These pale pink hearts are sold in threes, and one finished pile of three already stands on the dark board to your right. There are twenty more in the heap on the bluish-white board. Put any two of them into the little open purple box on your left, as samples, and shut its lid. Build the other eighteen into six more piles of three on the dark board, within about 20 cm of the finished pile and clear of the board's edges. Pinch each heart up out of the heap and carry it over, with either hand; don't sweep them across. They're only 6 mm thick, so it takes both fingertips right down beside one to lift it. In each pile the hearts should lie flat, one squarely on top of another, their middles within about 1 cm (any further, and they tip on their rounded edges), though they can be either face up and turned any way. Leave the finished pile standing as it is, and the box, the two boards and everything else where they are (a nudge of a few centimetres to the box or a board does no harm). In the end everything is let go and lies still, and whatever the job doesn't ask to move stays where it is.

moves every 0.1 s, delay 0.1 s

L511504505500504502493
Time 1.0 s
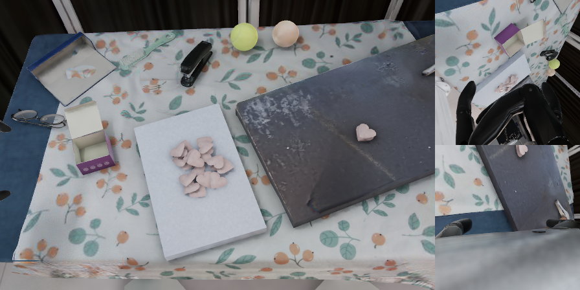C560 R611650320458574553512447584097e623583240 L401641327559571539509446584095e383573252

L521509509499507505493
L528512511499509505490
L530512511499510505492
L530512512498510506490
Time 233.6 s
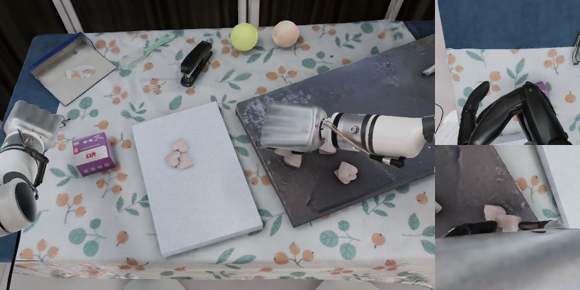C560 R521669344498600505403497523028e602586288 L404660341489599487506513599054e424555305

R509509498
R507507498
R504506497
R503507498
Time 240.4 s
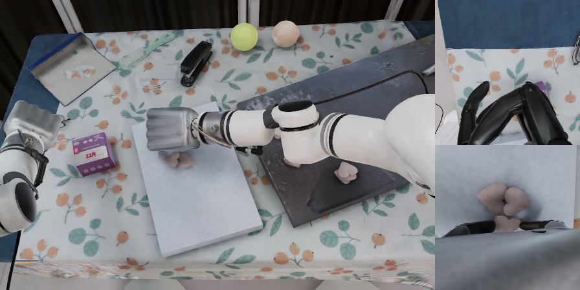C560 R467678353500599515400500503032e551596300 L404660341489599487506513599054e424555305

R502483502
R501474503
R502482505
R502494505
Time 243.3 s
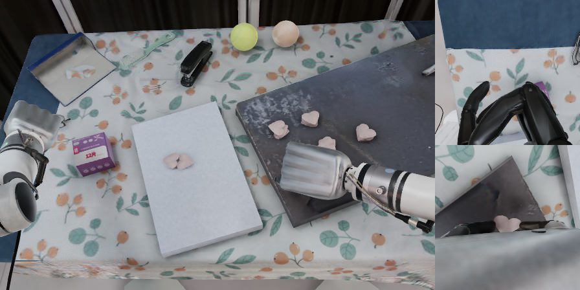C560 R528671328504598520403499523031e614597265 L404660341489599487506513599054e424555305

R506513498
R503508498
R502507498
R502508499
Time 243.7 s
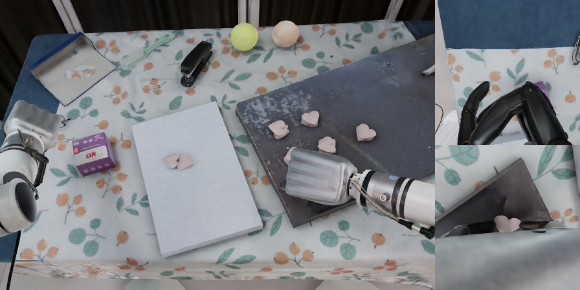C560 R530675327504598520403499523031e614599264 L404660341489599487506513599054e424555305

R502507499
R501504499500500500514
R500502500500500500508
R501501500e500497503
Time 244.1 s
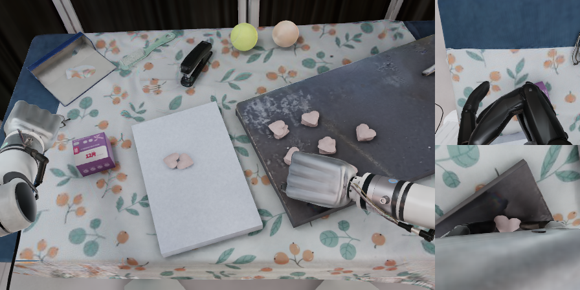C560 R531677327504598520403499523032e613600263 L404660341489599487506513599054e424555305

hold
hold
hold
R501499501500500500521
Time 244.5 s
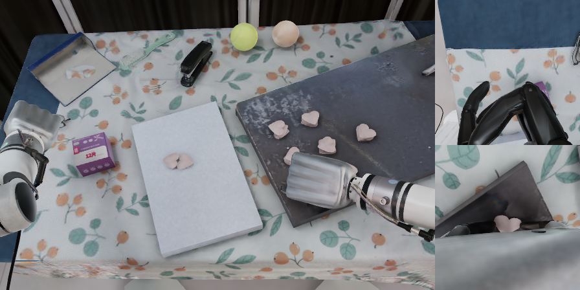C560 R531677327504598519403499523032e613599264 L404660341489599487506513599054e424555305

R501498501500501500521
R500496500500500500511
R500493500
R501495500
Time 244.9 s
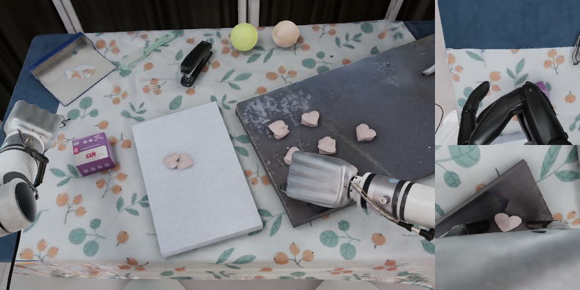C560 R531676327504598520403499523045e614599264 L404660341489599487506513599054e424555305

R500498500
hold
hold
R498491500
R497482501
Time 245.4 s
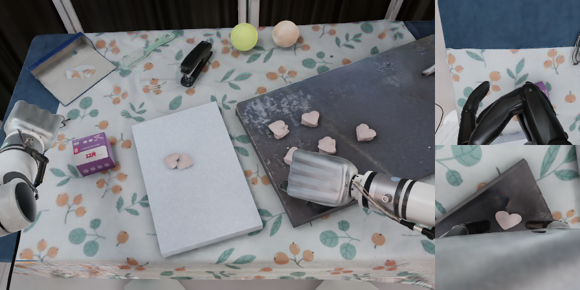C560 R531675327504598520403499523045e614597265 L404660341489599487506513599054e424555305

R487481506498498500500
R479486510497497500500
R471491512497497500500
R469498512497497500500
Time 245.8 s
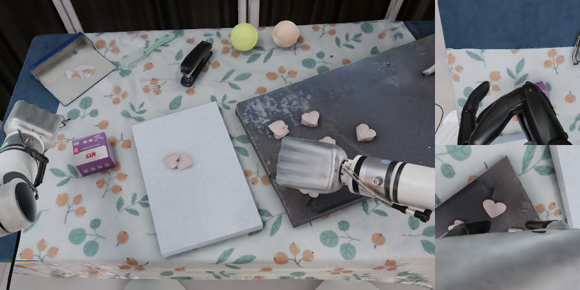C560 R525668330503599516402499520045e612593271 L404660341489599487506513599054e424555305

R467501512497496500500
R467503510497496500500
R467503510497497501496
R467503510497497501500
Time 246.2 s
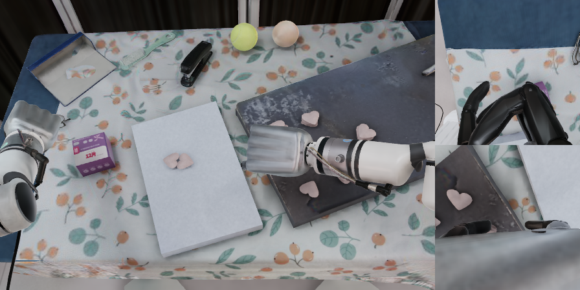C560 R512669336502599512401500516045e603592284 L404660341489599487506513599054e424555305

R467502510498497500500
R466501509
R467502509
R467502511
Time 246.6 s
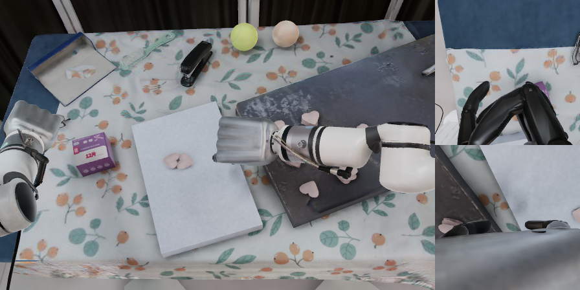C560 R499670341502599510401500514045e591592293 L404660341489599487506513599054e424555305

R467502511
R468502509
R480501504
R483501503
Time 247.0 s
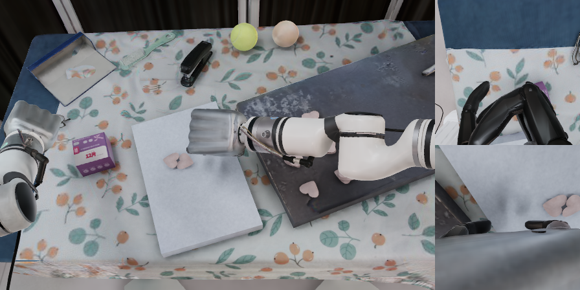C560 R488671345502599510401500514045e580594298 L404660341489599487506513599054e424555305

R483502506
R482502503
R485502502
R488503502
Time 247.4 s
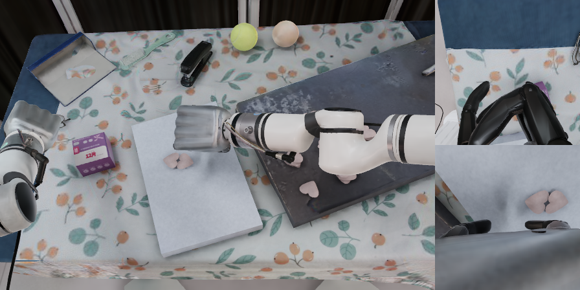C560 R481671348502599510401500514045e573594300 L404660341489599487506513599054e424555305

R491503501
R492503500
R493503501
R492503501
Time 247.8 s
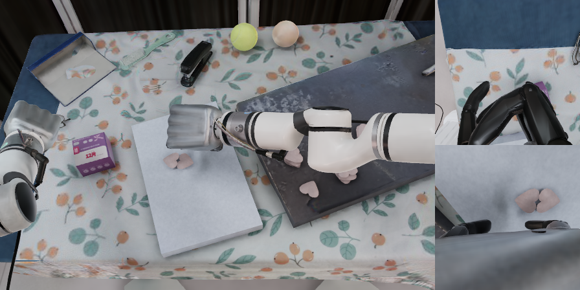C560 R478672350502599510401500514045e569594301 L404660341489599487506513599054e424555305

R492504500
R494503499
R497501498
R499500499
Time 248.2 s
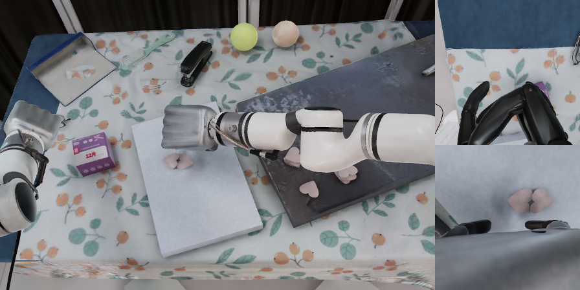C560 R476673350501599510401500514045e566594301 L404660341489599487506513599054e424555305

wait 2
R500504499
R500506499
R500505499
R500506499
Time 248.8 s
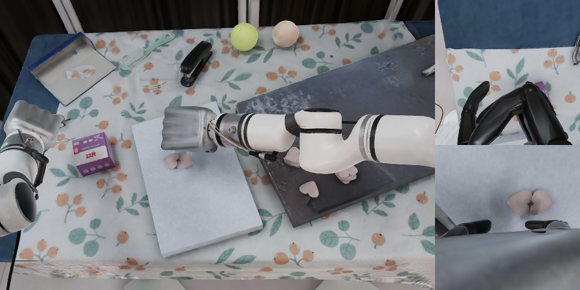C560 R475674350501600510401500514045e565595301 L404660341489599487506513599054e424555305

R501508500
R501506499
R501504499
R501504500
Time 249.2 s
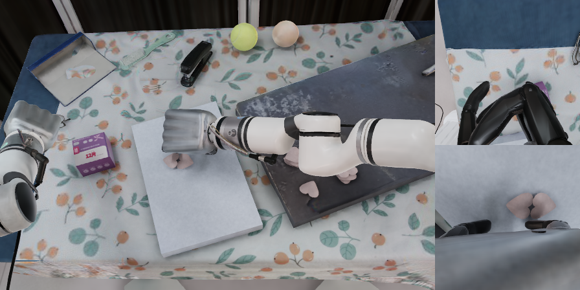C560 R475676350501600510401500514045e565596300 L404660341489599487506513599054e424555305

R501503498
R502501495
R502501493
R502501494
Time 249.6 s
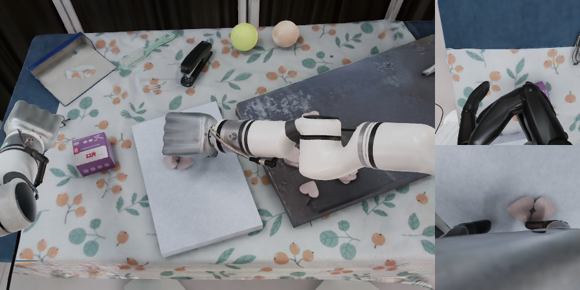C560 R476677348501599510401500513045e566597300 L404660341489599487506513599054e424555305

R503501495
R502500494
R501498496500499500500
R500495499500497500500
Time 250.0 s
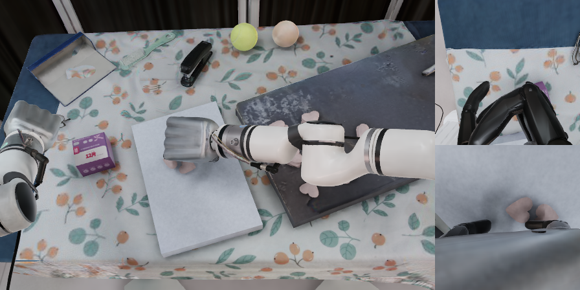C560 R476677346501600510401500513045e568598299 L404660341489599487506513599054e424555305

R501493501500496500500
R500491501501497500500
R500493501501498500500
R498495498500496500500
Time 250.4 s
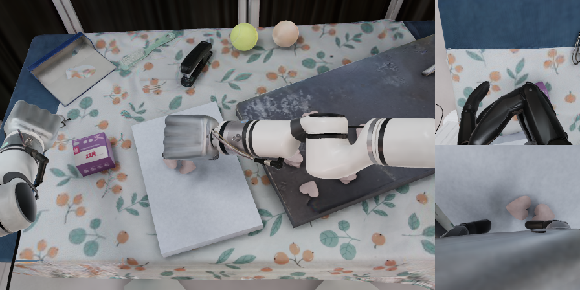C560 R476674346501600510400500509045e568594301 L404660341489599487506513599054e424555305

R497496497500494500500
R496496497501493500500
R496496496501493500500
R496495496501493500500
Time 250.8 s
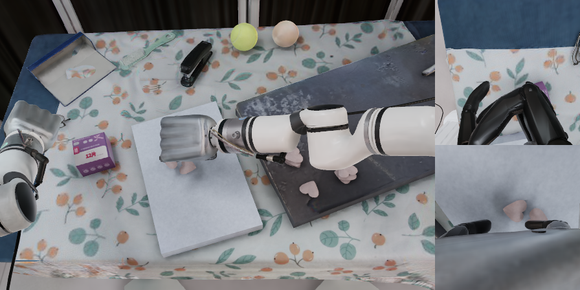C560 R475673344499600509400499501045e565590302 L404660341489599487506513599054e424555305

R498496499501495499500
R498498498501495499500
R497499497500494500500
R496500495500493500500
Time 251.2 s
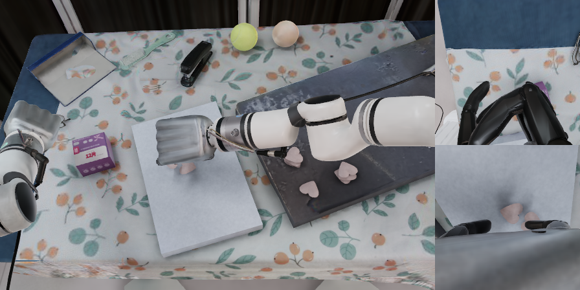C560 R473671343499600509400500493045e562587303 L404660341489599487506513599054e424555305

R495500494501493500500
R494500492501493500500
R496500496500496500500
R498501498
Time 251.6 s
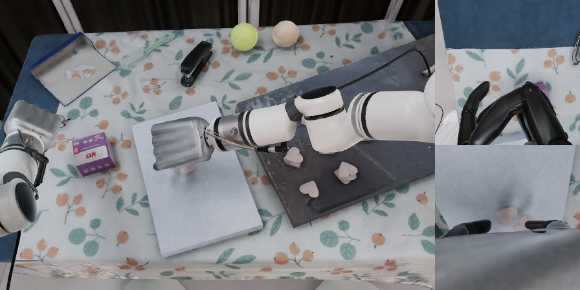C560 R472671341498600510401499485045e559586304 L404660341489599487506513599054e424555305

hold
hold
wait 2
R502508500
R503516500
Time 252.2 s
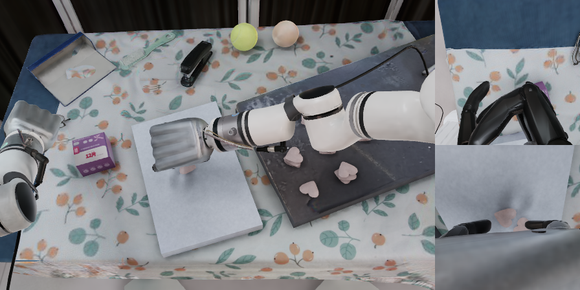C560 R471672341498600510401499484045e558587304 L404660341489599487506513599054e424555305

R503517498
R501513498
R500507500500499500485
R501504500500500500485
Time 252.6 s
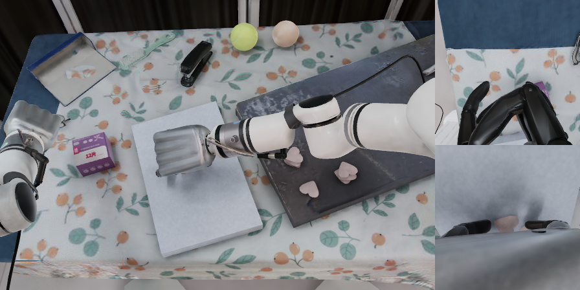C560 R472677341498600510401500483042e556591302 L404660341489599487506513599054e424555305

R500501499500500500482
R500501499500500500488
R500500500500500500492
R500500500500500500492
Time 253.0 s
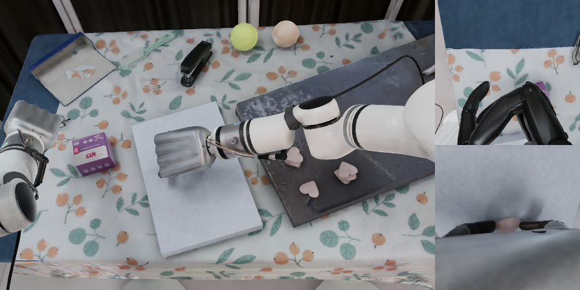C560 R472678340498599510401500483031e556591302 L404660341489599487506513599054e424555305

R500500500500500500492
R500497500
R500493500
R501482502
R500474503
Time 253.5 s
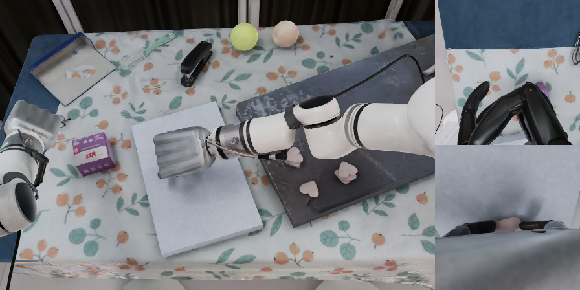C560 R472676339498600509402500482030e557590303 L404660341489599487506513599054e424555305

R500481504
R500493503
hold
hold
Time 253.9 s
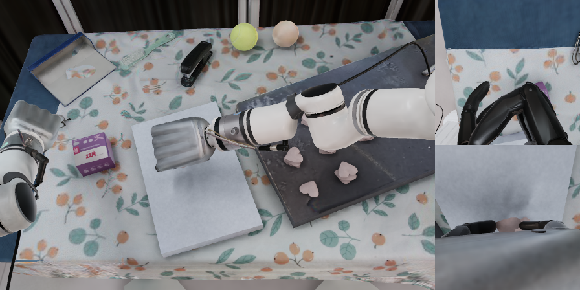C560 R472670340498599510402500483030e560585304 L404660341489599487506513599054e424555305

R512496498
R525493495
R534494497
R536496496
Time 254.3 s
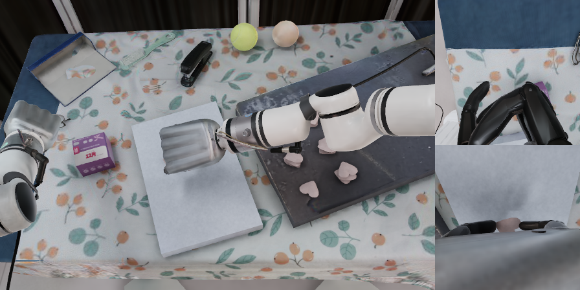C560 R478669338498600510402500482030e566583304 L404660341489599487506513599054e424555305

R536498495
R536499495
R536500494500503500490
R536501493500505500490
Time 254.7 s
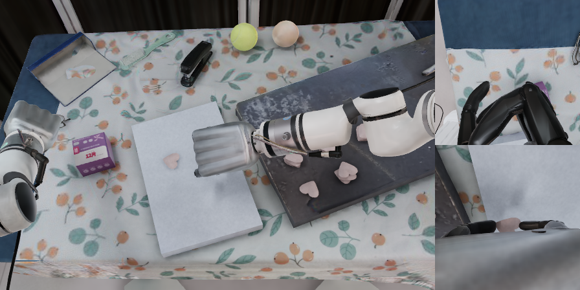C560 R492668335498599510401500483030e579580301 L404660341489599487506513599054e424555305

R536500494501508500490
R536500494501510501490
R537501494500511501490
R537501495500511501490
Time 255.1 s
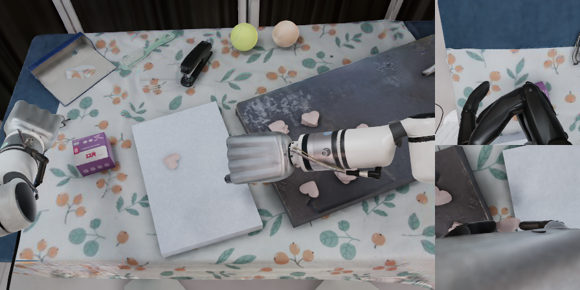C560 R506668331498599512400499493030e595581294 L404660341489599487506513599054e424555305

R536500494500511501490
R537501493500511501490
R537504493500510501490
R533507494500508501490
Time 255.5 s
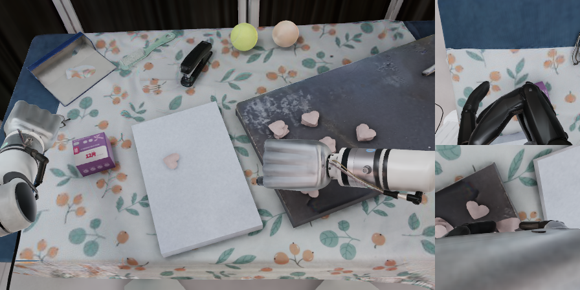C560 R521668327498599513400497507030e608584282 L404660341489599487506513599054e424555305

R521505496500505500490
R513508497
R511511498
R510513497e499502501
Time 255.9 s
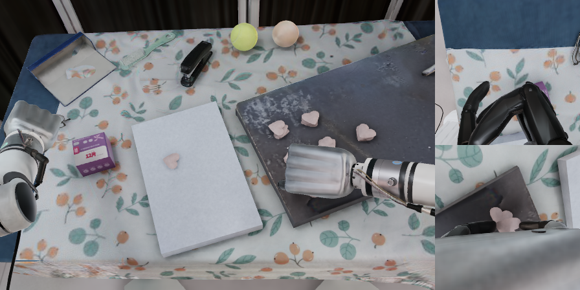C560 R529671326499599513401497513030e612586275 L404660341489599487506513599054e424555305

R505511497e498503502
R501509498
R500506499
R500503499500500501514
